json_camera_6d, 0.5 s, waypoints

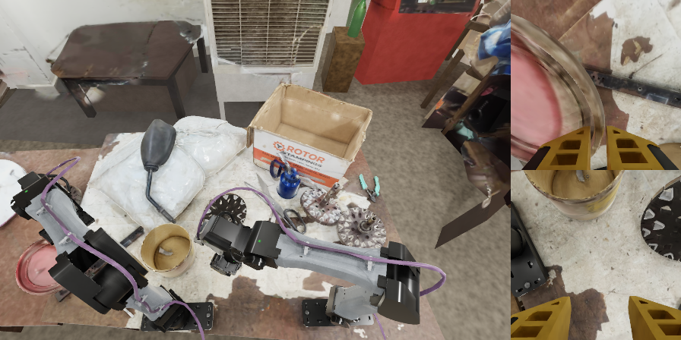R -87 227 715, -43 35 83, 43 -73 53, 39. L -496 195 733, -28 64 72, 50 -54 67, 8. Camera 899, 1 -56 -83
{"right": {"position": [-0.087, 0.227, 0.715], "rotation": [-0.799, -0.580, -0.162, 0.425, -0.734, 0.529], "gripper": 0.039}, "left": {"position": [-0.496, 0.195, 0.733], "rotation": [-0.819, -0.548, 0.168, 0.502, -0.543, 0.673], "gripper": 0.008}}

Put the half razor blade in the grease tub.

{"right": {"position": [-0.065, 0.218, 0.703], "rotation": [-0.777, -0.603, -0.182, 0.455, -0.737, 0.499], "gripper": 0.039}, "left": {"position": [-0.496, 0.195, 0.733], "rotation": [-0.817, -0.550, 0.175, 0.507, -0.539, 0.672], "gripper": 0.000}}
